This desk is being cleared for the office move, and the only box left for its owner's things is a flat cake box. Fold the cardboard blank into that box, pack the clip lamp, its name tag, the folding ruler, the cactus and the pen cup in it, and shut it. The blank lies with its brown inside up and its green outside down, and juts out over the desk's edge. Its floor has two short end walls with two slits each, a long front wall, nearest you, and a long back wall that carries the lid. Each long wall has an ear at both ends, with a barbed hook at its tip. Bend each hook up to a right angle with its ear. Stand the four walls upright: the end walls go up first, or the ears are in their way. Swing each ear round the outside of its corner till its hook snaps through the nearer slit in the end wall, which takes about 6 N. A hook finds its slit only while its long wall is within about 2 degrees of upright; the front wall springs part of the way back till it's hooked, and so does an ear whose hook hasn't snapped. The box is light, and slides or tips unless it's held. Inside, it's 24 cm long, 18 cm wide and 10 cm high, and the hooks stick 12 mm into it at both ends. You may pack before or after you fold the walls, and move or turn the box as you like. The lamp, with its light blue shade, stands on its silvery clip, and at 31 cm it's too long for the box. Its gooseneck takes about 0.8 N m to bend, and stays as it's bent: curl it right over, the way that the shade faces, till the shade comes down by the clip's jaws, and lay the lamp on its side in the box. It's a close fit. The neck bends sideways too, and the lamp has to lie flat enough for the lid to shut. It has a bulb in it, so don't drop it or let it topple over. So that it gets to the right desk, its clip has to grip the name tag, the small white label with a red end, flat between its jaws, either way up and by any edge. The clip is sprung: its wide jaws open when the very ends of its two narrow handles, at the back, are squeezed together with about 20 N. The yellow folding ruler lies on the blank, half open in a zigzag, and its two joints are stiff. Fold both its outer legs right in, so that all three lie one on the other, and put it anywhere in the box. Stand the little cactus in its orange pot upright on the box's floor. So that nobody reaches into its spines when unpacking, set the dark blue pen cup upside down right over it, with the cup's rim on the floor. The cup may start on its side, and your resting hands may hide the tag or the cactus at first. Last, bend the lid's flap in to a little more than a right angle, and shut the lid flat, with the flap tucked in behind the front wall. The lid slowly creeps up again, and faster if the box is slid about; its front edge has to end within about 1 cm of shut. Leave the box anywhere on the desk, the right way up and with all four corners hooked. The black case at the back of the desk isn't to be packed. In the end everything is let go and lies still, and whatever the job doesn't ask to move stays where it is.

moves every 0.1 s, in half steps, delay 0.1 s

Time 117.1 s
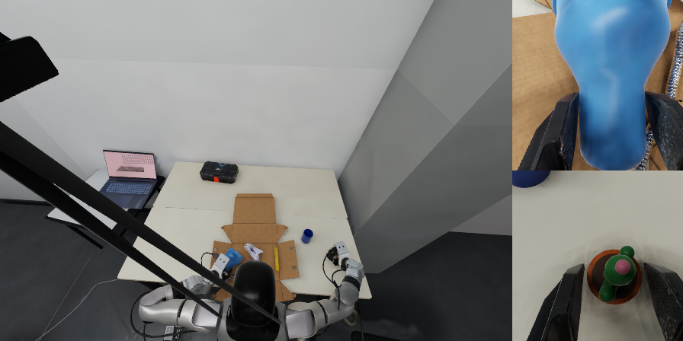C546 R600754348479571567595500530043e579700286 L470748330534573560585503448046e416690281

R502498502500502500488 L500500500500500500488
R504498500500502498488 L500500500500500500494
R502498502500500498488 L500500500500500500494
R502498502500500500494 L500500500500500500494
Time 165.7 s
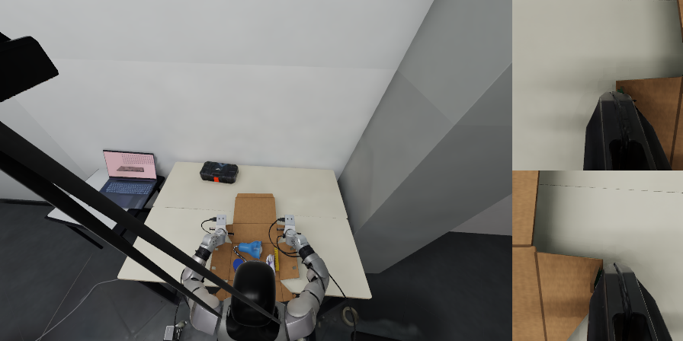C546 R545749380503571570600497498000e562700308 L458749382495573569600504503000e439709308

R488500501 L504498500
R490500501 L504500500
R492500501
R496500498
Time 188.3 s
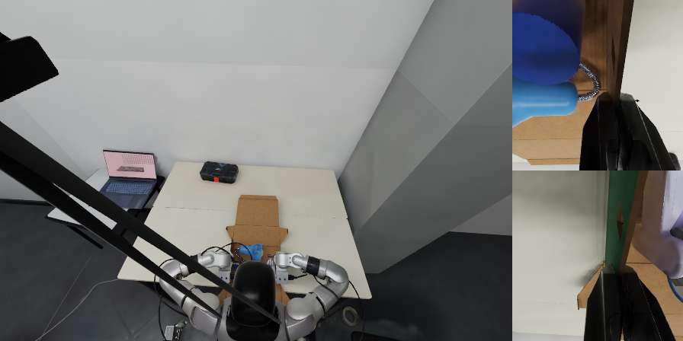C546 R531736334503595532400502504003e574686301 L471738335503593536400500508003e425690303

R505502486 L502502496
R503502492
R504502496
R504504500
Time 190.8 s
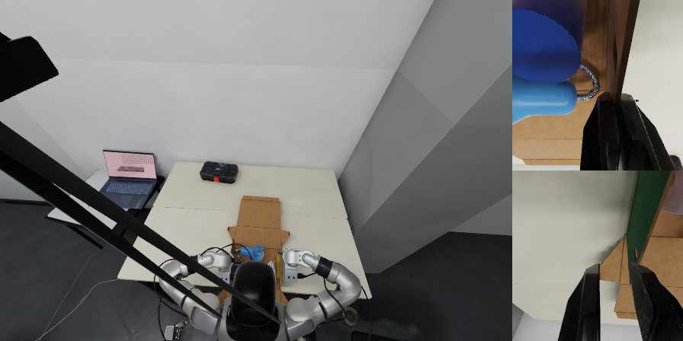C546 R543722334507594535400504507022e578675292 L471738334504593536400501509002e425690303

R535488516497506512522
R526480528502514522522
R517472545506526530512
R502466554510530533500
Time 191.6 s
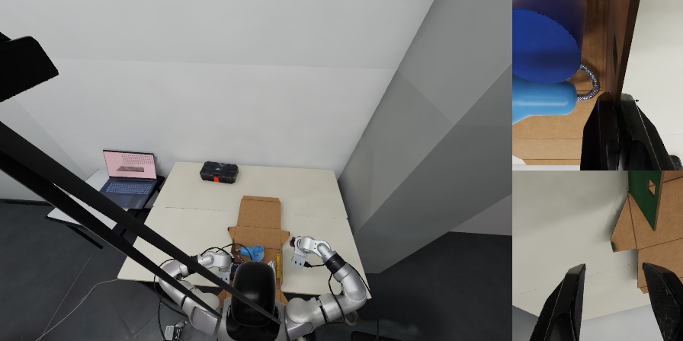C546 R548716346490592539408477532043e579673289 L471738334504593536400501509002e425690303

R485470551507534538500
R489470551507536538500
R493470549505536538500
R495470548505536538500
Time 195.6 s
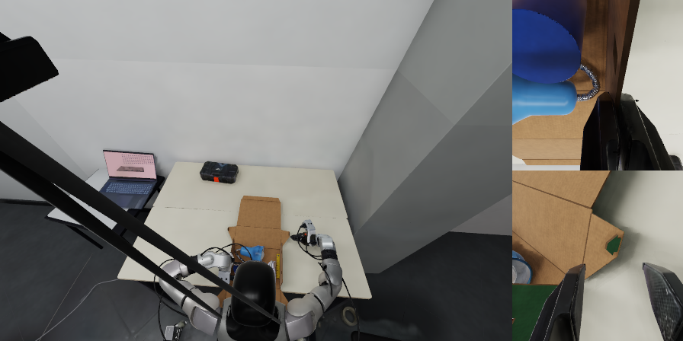C546 R552742363436562545577551538043e571695302 L471738334504593536400501509002e425690303

R494500498493508513500
R494502498493508513500
R494504496493508515500
R496506496493508513500
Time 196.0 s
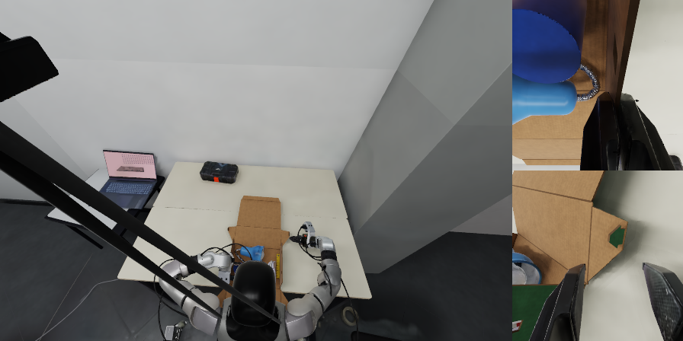C546 R550744362434560545575558532043e570697302 L471738334504593536400501509002e425690303

R494504496493508515500
R494500498495506512500
R496496502497504508500
R500494504
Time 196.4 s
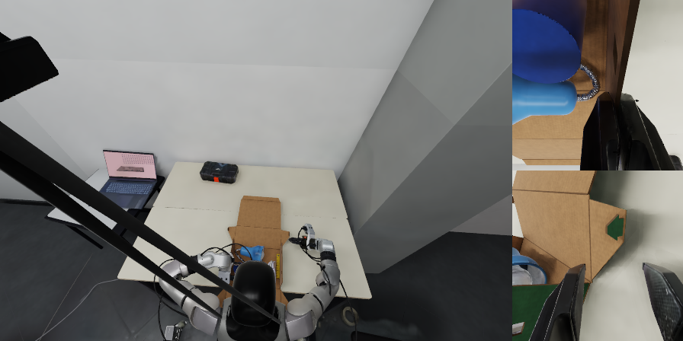C546 R550746361432558544572564526043e570698302 L471738334504593536400501509002e425690303

R500492504
R498490506
R498492504
R500492504
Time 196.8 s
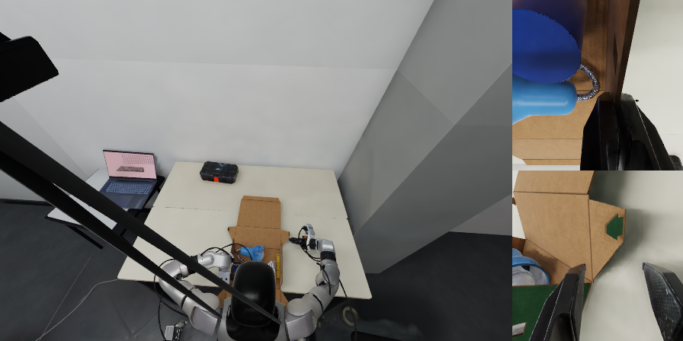C546 R550746361432558544572565526043e570698303 L471738334504593536400501509002e425690303

R500496502
hold
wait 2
R489510509
R475522518
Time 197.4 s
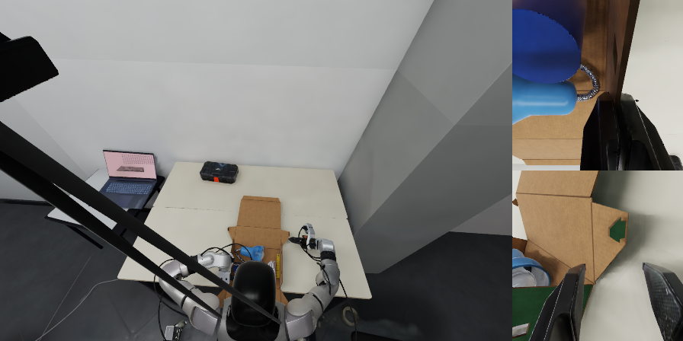C546 R549745361431557544571565526043e569698303 L471738334504593536400501509002e425690303

R465532522
R471534520500504496500
R483526513
R482510507500502498487
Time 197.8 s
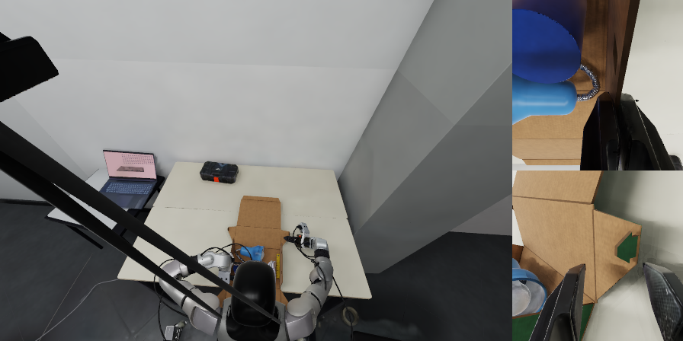C546 R544749364431557545571565526043e565700306 L471738334504593536400501509002e425690303

R480502499500500500487
R480498497500500500492
R482498497
R478496498
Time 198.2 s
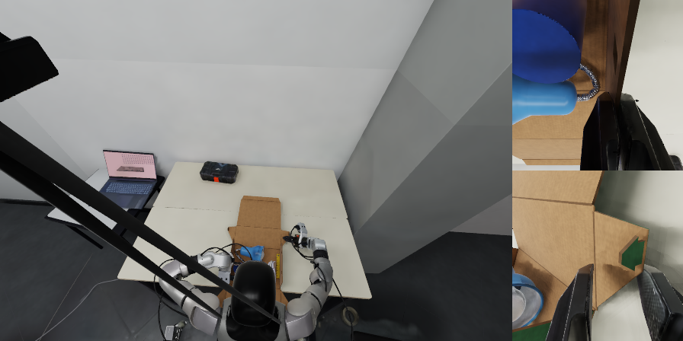C546 R542750365434559546574563525031e566701305 L471738334504593536400501509002e425690303

R474494496
R478494496500498504483
R484494497500498504483
R494492496500498504483
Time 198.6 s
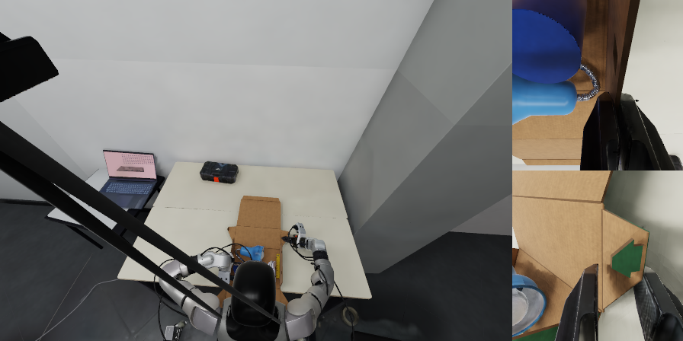C546 R539750364433559546573563526015e567701304 L471738334504593536400501509002e425690303

R502490494500498504492
R502490494
R504494496
R500496500
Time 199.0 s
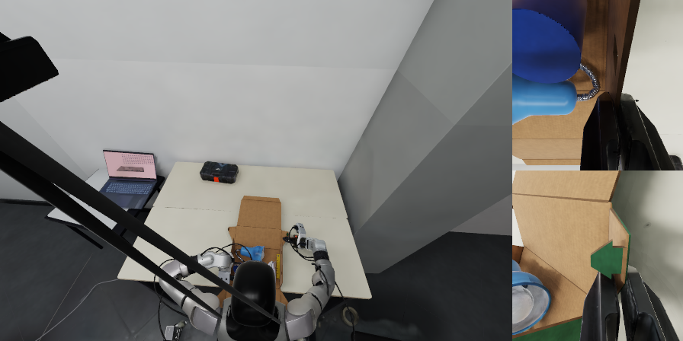C546 R539749363432558545572564526005e567701303 L471738334504593536400501509002e425690303

hold
hold
hold
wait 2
R498498500500500500495
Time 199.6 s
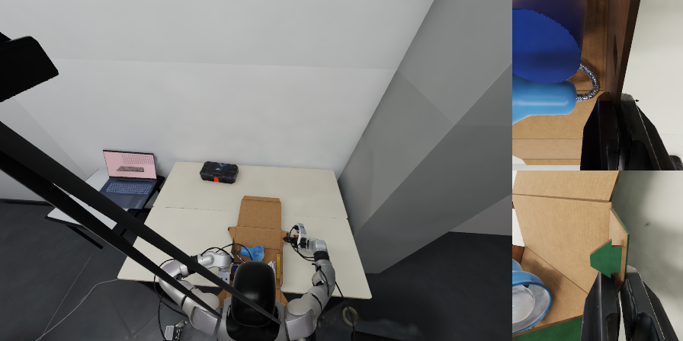C546 R540749363432558545572564526005e567701303 L471738334504593536400501509002e425690303

R498498500500500500495
hold
hold
hold
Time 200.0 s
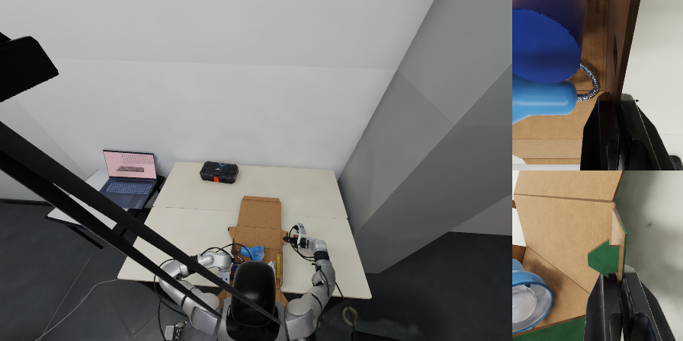C546 R539748363432558545572564526003e567701303 L471738334504593536400501509002e425690303

hold
hold
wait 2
R502496494514498497498
R499490488528494494498
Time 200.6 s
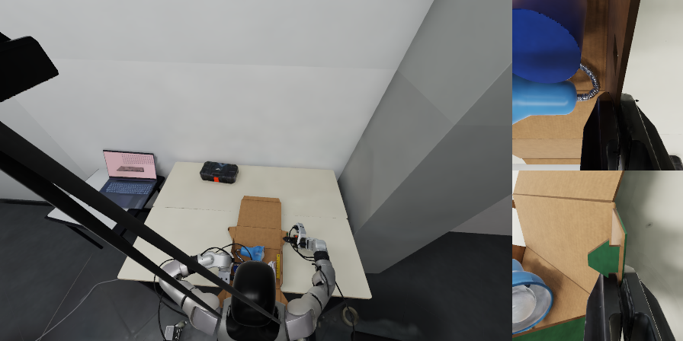C546 R539748363432558545572564526003e568702302 L471738334504593536400501509002e425690303

R497486484538490491498
R495488482539488489498
R493490478541488487498
R492494476541488485498
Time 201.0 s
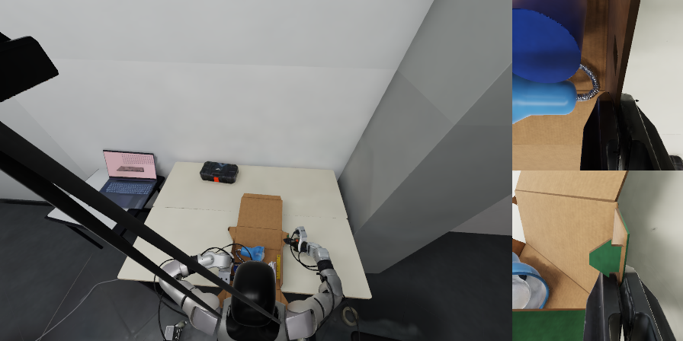C546 R540746361432549554573556541003e573704294 L471738334505593536400501510002e425690303

R492498472541488483497
R494502470539488483497
R494506466537488483497
R493510462537488481496
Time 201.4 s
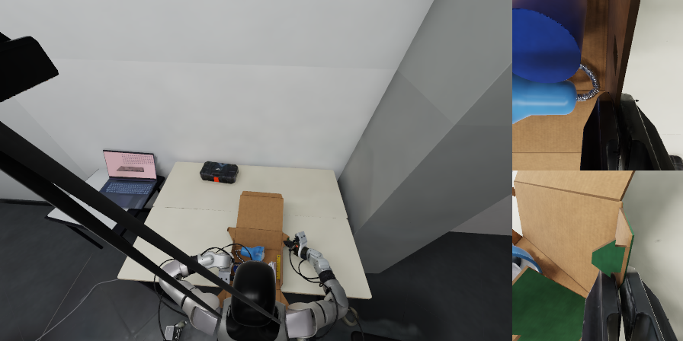C546 R539745358433538563574538555004e576706286 L471738334505593536400501510002e425690303

R493514460535488482496
R495516458535490480496
R495520458533490480496
R495522458531492480495
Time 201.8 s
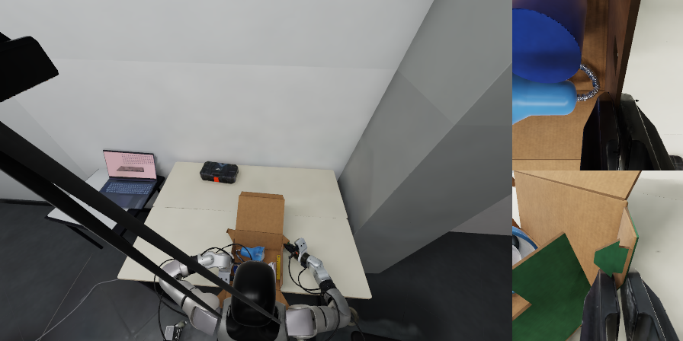C546 R539744354434527570575518564005e576709279 L471739334505593535401501510002e425690303

R494524466519492483495
R494526466513496485495
R496528466507498487495
R494528466507500489494
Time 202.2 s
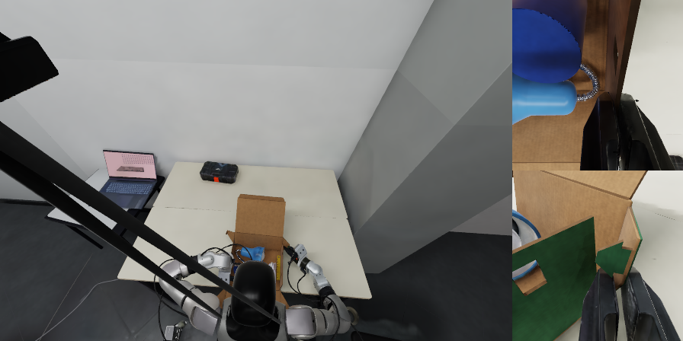C546 R539743351436519574576501565006e576711275 L471739334505593535401501511002e425690303

R494530466505502492494
R494532464504504494494
R494532466500502494494
R492532470496500494494
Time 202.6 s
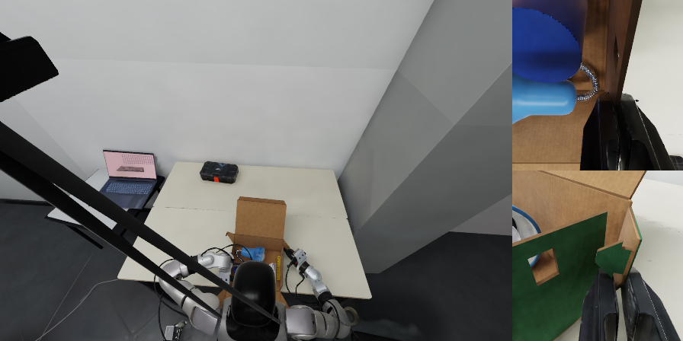C546 R539743349439514578579495562006e575712273 L472739334505593535401501511002e425690303

R492532474492496495495
R492532476490496495495
R492532476490494495495
R492532476490494495495
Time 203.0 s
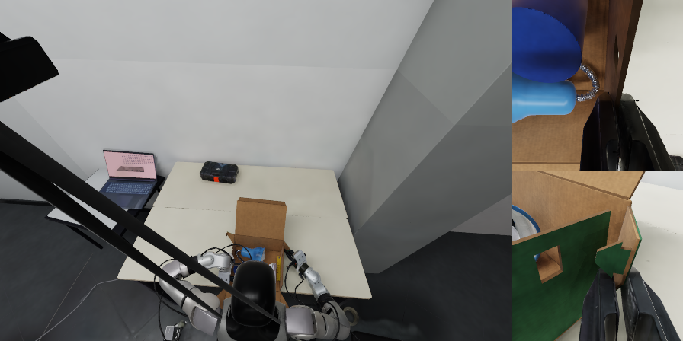C546 R539743349441513580580494560006e575713272 L472739334505593535401501511003e425690303

R493530478490494495495
R493526482490494495495
R491522485492494497495
R491522485492494497495
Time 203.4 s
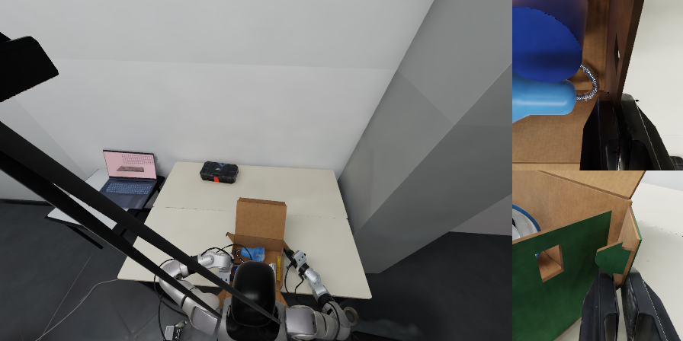C546 R539743349441513580579493560006e575713271 L472739334505594535401501511003e425690303

R493522484492494497495
R493524482492494497495
R493524482492494497495
R493522484492494497495
R493522484492494497495
R493520486492496497495
R493520486492496497495
R493520486492496497495
R493518486494494498495
R493520486494494498495
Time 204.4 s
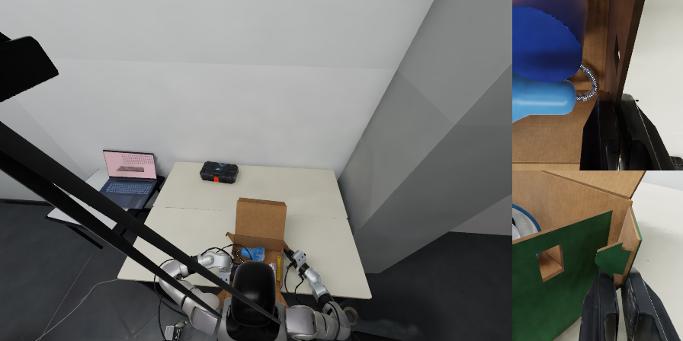C546 R539743349441513580579493560006e575713271 L472739334505594535401501510003e425690303

R495520486494494498495
R493518486492496499495
R493518486492496499495
R493520486492496499495
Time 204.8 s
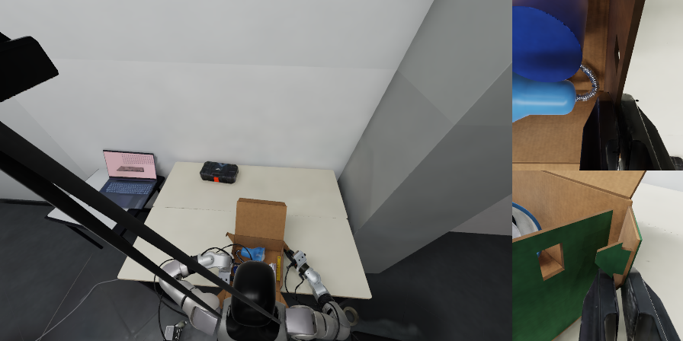C546 R539743349440513579579492561006e575713271 L471739334505594535401502510003e425690303

R493520486492496499495
R493520486492496499495
R495520482492498499495
R496520476492500499495
R496520472492502499495
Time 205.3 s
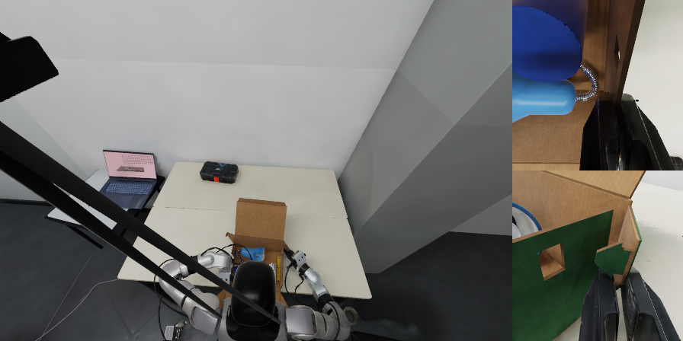C546 R539743348441513580579493560006e575713271 L471739334505594535401502510003e425690303

R498518472494502498495
R498516474494502498496
R498516474494502498496
R497516480494500496496
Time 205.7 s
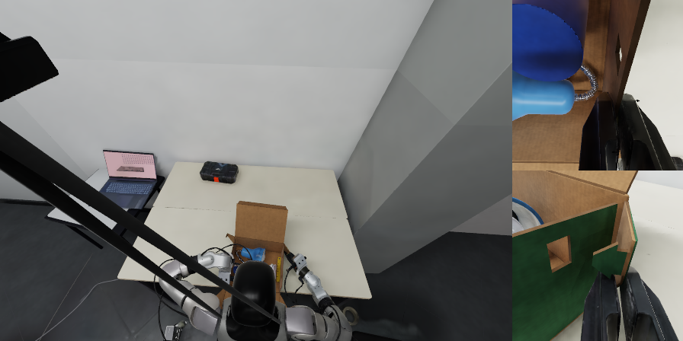C546 R540744345444513582582493558005e575712268 L471739334505594535401502510003e425690303

R495516484494498496496
R495516488494498498496
R495516488494498498496
R495516488494498498496
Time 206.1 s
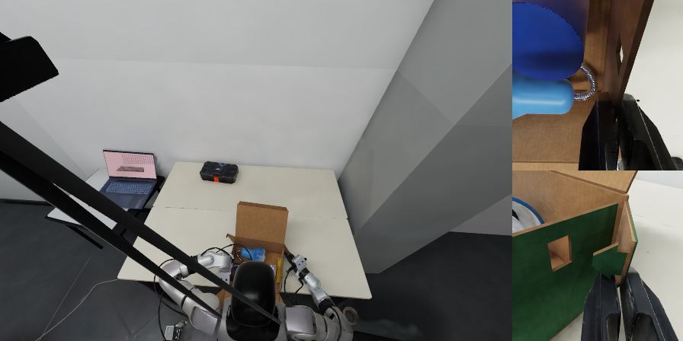C546 R540744345444513582582493557005e575712267 L471739334505594535401502510004e425690303

R495516488494498498496
R495516488494496498496
R495516488494496498496
R495516488494496498496
R495516488494498498496
R495516488494498498496
R495516488494498498496
R495516488494496498496
R495522484494498498496
R495526482494498498496
R495526482492498499496
